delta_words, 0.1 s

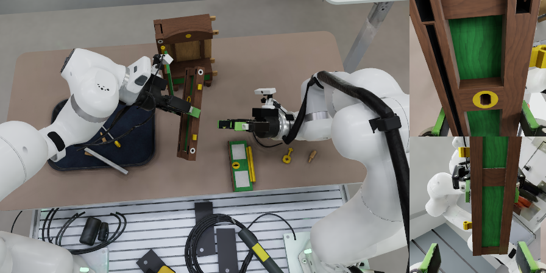R 44 964 494, -90 -39 -19, -43 77 47, 85. L -51 926 512, 80 60 -7, 50 -73 -46, 73. Camera 1156, -1 90 43, 100 1 0

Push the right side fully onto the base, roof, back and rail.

R left 18 near 1 tipaway 0 L left 2 up 2 near 2 tipright 3 close 40
